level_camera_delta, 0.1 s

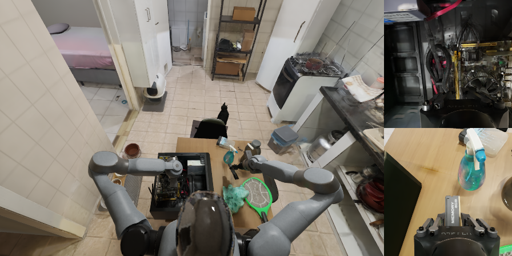R 323 1110 609, -28 89 37, 95 20 25, 33. L -79 1117 496, 5 99 16, -100 5 -2, 11. Camera 1241, 1 74 67, 100 -2 0

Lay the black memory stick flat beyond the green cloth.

R502514501500499497486 L496516500500500502499
